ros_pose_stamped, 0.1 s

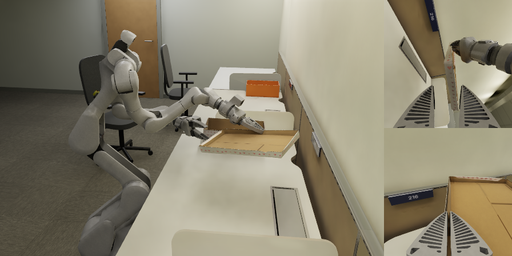R 662 -210 315, 74 -54 -39, -59 -81 0, 3. L 405 -58 254, 56 -83 4, -17 -7 98, 61. Base. Camera 222 -1781 912, 6 94 -34, 100 -6 0
right_pose: {position: {x: 0.6624, y: -0.2098, z: 0.3154}, orientation: {x: 0.791, y: -0.260, z: 0.526, w: 0.171}}
right_gripper: {position: 0.0033}
left_pose: {position: {x: 0.4046, y: -0.0582, z: 0.2545}, orientation: {x: 0.680, y: 0.140, z: 0.273, w: 0.666}}
left_gripper: {position: 0.0605}
base: {forward: 0.0000, left: 0.0000, turn_left: 0.000}

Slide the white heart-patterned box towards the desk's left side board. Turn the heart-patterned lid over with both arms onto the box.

right_pose: {position: {x: 0.6624, y: -0.2097, z: 0.3152}, orientation: {x: 0.792, y: -0.259, z: 0.526, w: 0.170}}
right_gripper: {position: 0.0000}
left_pose: {position: {x: 0.4029, y: -0.1031, z: 0.2582}, orientation: {x: 0.654, y: 0.159, z: 0.253, w: 0.695}}
left_gripper: {position: 0.0750}
base: {forward: 0.0001, left: 0.0002, turn_left: -0.001}
